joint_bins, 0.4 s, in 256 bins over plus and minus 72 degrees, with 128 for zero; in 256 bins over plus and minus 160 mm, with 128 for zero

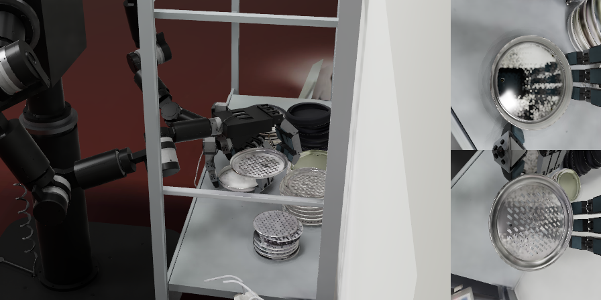R joints 113 -82 -87 -83 43 28 -48, 534 -99 221, -1 0 -100, -99 11 1, 95, tips -105 -39 145, -148 -158 133, -125 -181 132, -97 -198 125. L joints -92 -72 -58 70 -68 25 -124, 465 74 22, -8 2 -100, 97 22 -7, 94, tips -109 41 144, -147 158 132, -122 180 132, -93 194 126. Camera 724 -1756 1183, -13 86 -49, 99 15 0

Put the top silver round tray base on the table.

128 128 128 128 128 128 128 208 128 128 128 128 128 128 128 128 128 128 128 128 128 128 129 127 129 129 126 206 128 128 128 128 128 128 128 128 128 128 128 128
